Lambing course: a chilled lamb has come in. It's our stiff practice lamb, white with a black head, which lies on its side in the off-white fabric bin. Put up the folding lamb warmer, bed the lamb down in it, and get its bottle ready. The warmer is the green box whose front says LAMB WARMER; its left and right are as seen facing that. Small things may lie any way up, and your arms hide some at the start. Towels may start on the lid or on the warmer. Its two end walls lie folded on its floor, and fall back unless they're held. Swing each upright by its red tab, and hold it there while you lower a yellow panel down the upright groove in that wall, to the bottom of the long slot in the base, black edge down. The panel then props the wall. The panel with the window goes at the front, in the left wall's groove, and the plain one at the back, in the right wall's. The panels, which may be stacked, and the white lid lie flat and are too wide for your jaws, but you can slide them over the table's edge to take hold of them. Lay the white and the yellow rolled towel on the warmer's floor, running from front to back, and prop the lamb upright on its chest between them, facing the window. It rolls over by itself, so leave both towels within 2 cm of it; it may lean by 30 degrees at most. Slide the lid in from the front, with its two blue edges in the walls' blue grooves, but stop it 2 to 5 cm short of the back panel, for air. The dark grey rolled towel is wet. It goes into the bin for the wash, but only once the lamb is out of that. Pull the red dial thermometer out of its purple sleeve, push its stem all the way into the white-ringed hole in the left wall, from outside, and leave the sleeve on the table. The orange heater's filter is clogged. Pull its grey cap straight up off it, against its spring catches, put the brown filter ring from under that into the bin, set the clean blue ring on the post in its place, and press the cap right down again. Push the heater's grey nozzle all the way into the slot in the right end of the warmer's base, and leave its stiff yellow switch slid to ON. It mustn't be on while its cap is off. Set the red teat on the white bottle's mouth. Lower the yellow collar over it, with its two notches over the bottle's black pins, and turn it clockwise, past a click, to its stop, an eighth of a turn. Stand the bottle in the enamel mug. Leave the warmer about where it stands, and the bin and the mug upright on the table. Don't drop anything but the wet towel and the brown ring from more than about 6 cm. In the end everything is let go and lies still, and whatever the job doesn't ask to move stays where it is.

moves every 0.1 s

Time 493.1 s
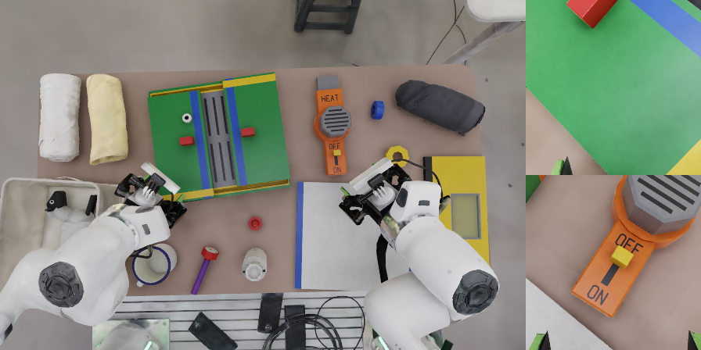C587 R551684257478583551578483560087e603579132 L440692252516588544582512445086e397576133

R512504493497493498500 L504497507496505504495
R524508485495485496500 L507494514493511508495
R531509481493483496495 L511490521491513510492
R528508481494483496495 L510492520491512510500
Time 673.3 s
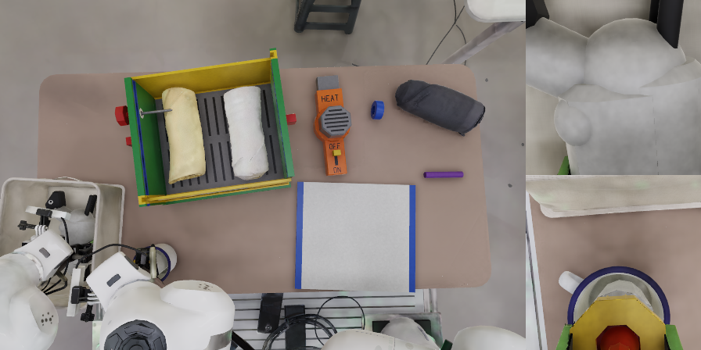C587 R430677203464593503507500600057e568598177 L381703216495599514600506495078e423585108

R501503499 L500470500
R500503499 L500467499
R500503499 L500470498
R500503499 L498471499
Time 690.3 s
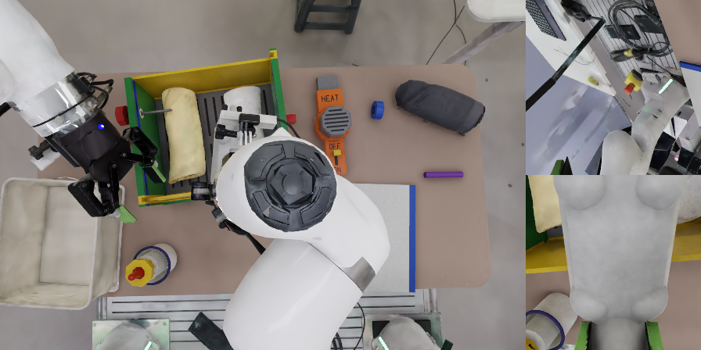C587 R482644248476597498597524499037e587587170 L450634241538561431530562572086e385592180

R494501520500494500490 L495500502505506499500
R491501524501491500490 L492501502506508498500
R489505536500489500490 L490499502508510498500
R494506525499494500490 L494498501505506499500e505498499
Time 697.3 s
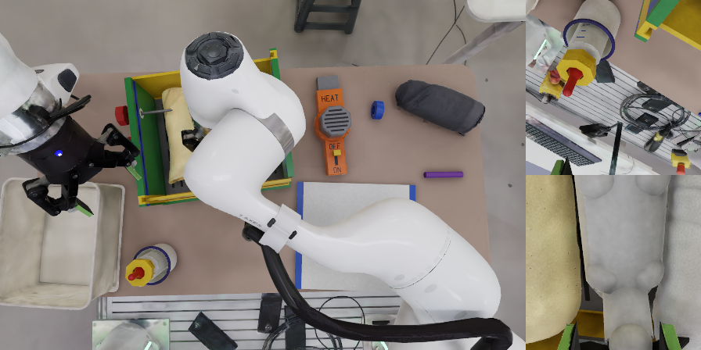C587 R473673271487598483598515515055e565622199 L437632245516586452573522564086e391585169

R505484504501497503500
R513480506503494505500
R521469508504493506500
R525471505504491505500
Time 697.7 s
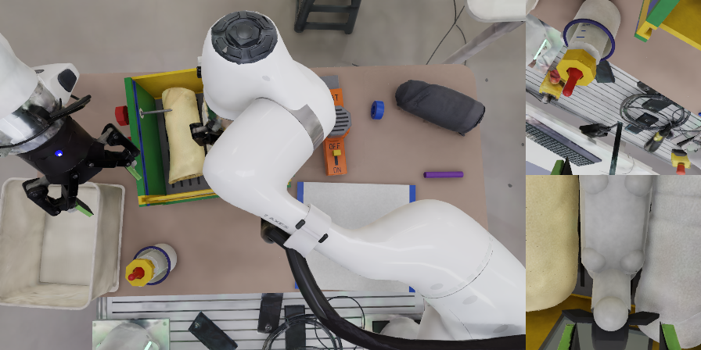C587 R479663274483597486595521525055e572616198 L437632245516586452573522564086e391585169

R522480505506490505500
R522482506506491506500
R525478504506491506500
R524477504505490505500
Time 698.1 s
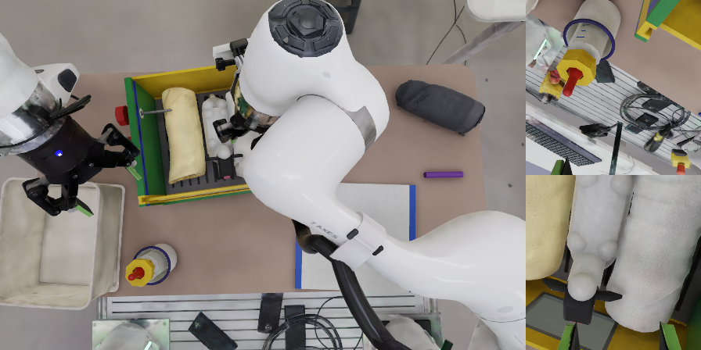C587 R489654277477597491588525540055e584606194 L437632245516586452573522564086e391585169

R522480504505490505500
R524481505506489506500e520480485
R527481506507489507500e522479481
R523483504506491505500
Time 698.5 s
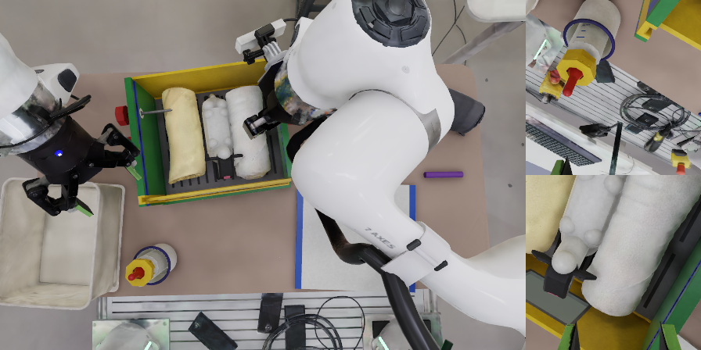C587 R500646279470595496579527556055e592598189 L437632245516586452573522564086e391585169

R519490504505492505500 L514502503503502501500
R517495504505491505500 L529504507506503501500
R522494505505491505500 L539505509508504502500
R515494502503494503500 L525503506505502502500
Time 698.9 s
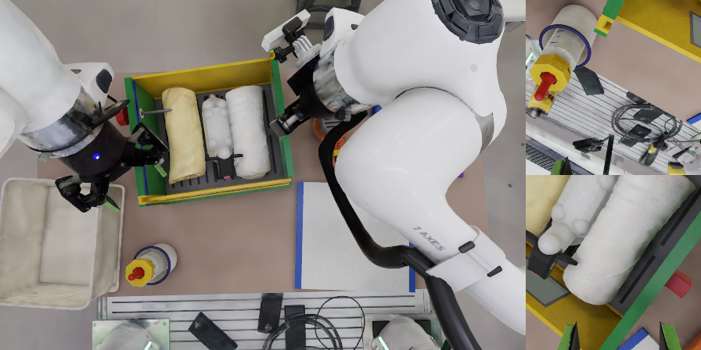C587 R509643282465594498569528566055e598594184 L448633247512590459576519562086e394585170

R512498502504494504504 L521503507505502502500
R514502504505492505500 L527503509506502501500
R523501505506491506500 L538505509508503502500
R514499502504493504500 L526503505505502502500
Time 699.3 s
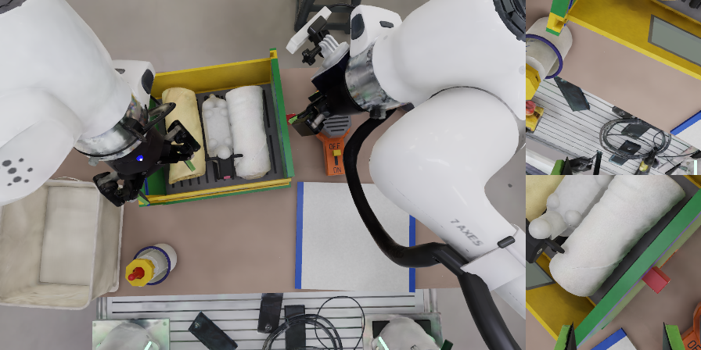C587 R516643284459591500560527576059e603592180 L460634250508594466578515561086e396587173

R511503502504494503500 L521503507505502502500
R513507503505492504500 L526504508507503501500
R522509506505491506500 L538507508509504502500
R515506503504494504500 L527505503506503502500
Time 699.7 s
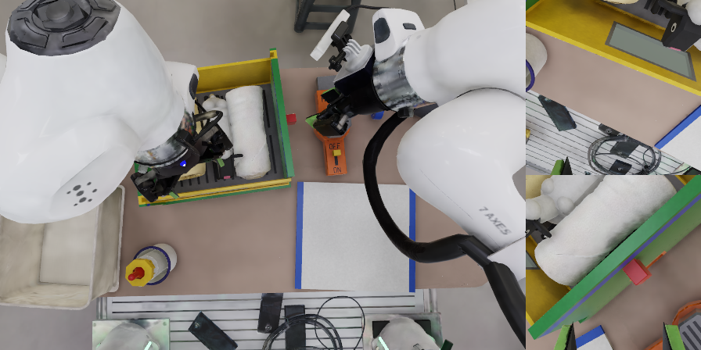C587 R523646285454589500549525583059e607590178 L471636253504597475581511558086e400588175

R511507502504494503508e503496493 L522505505506502502500
R512511502505492504508 L525506508508503502500
R521516505506491506506 L537509506510505503500
R515512505504494504500 L527506502507503502500
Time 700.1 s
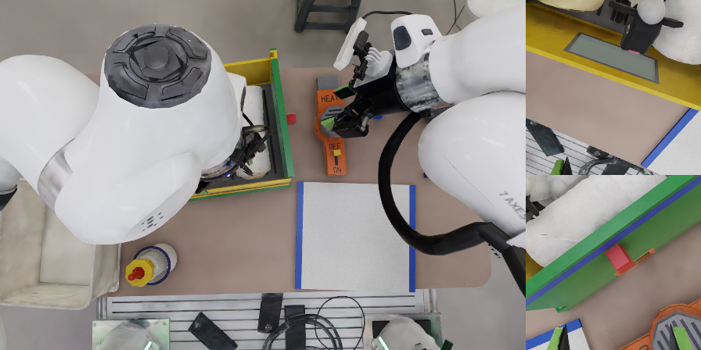C587 R530651287449586501538522590067e610589176 L483639254499599486583508554086e405590177

R510513503504494504505 L522506506507502502500e514502499
R511516503505491504505 L525508507508503502500e515501498
R520523506505491506500 L538511503511506503500
R513515505504494505500 L526507501508503502500
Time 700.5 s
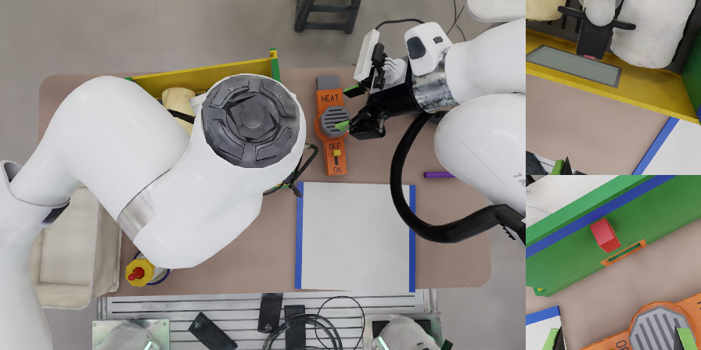C587 R537659289444583500527518595072e614590177 L495642256496600498586504550086e411591177

R510514503504494504505 L519507506507502502500
R513518502506492504505 L525509507509504502500
R520524505506491506500 L539512503512506503500
R513516505504494505500 L525507500508503502500
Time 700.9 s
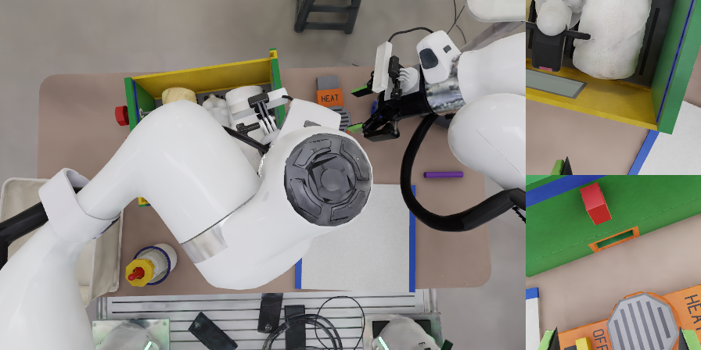C587 R543667290439579499515513598077e620593179 L506646257493599512589501545086e416593178

R509514504503494503505 L519506504507503502500
R512517504505492503505 L524507508509504502500
R519525506506490505500 L538512503511505503500
R515518506504494505500 L526508500507503502500
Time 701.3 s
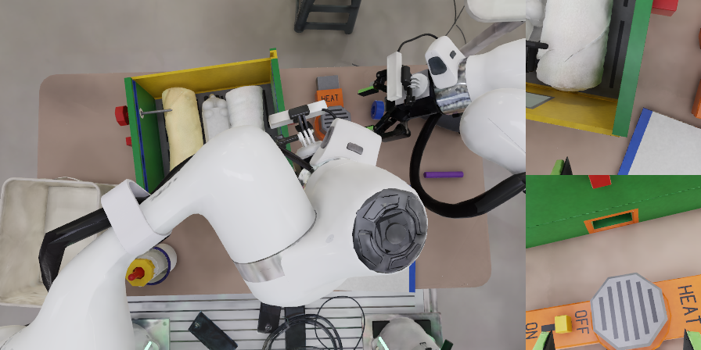C587 R550675292434575497504508600082e627598182 L517649258490597524592499540086e422596179

R512515505504494504505 L520507506508503502500
R513517505506491503505 L523509508510504502500
R521525506506490505500e517518512 L536516502512506503500
R514516505503494504500 L533520501512505503500
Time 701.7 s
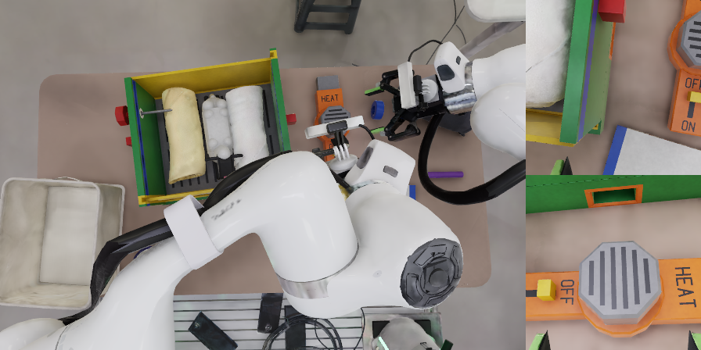C587 R557684293431572494492500600087e632603186 L528654260489592538594498533086e429599180

R502501502 L525520508513505503500
R494493500 L521521506511505503500
R498498500 L520526503511505503500
L517527504512506503500e511502494
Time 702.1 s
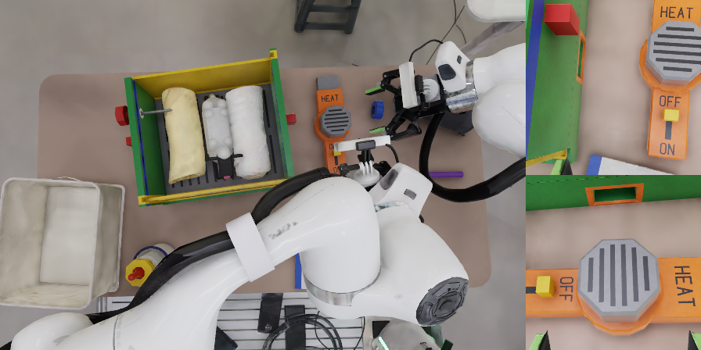C587 R556683293431572494491500600087e632603186 L537664262488584553597498525086e434602180

L514528505512506502500e509501494
R497498501 L512530503512505502494
R499498501 L508529503512505503494
L508532503511505502500
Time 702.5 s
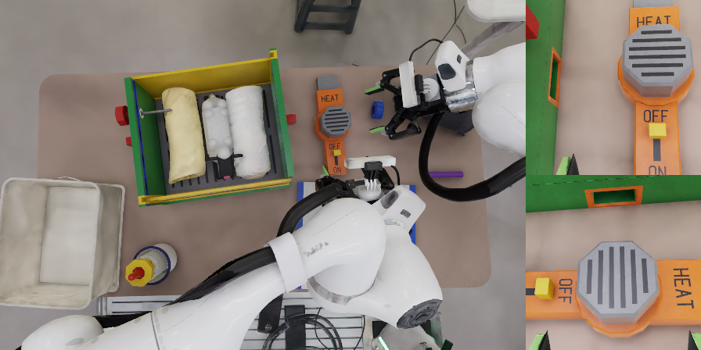C587 R556683294430572494491500600087e633603186 L541677264489573567599499517080e437604179

L506522503507503501500
L504514503506502501500
L504512503506502501500
L505517501506503501500
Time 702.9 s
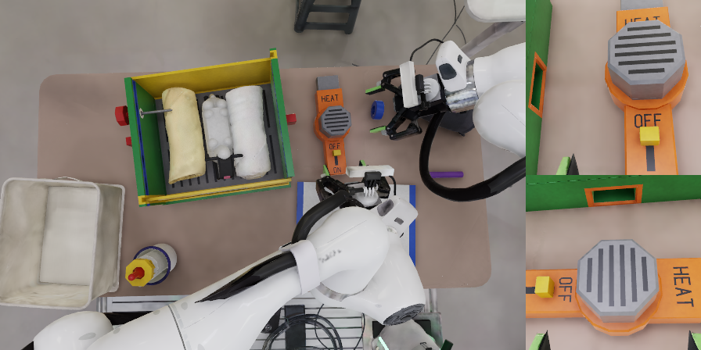C587 R556683294431572494491500600087e633603186 L543684264491567574599500513080e440606179

L503515501504502501500
L501508502503502500500
L502506501503502500500
L502508500503501500500
